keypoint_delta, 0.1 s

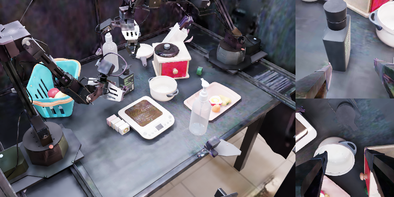R -60 590 922, -1 100 0, -11 0 99, 45. L -111 697 849, 47 40 79, 86 0 -51, 53. Camera 786, 0 67 74, 100 0 0

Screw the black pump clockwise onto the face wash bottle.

R508486505501500494499500502 L497503498504504496497503502
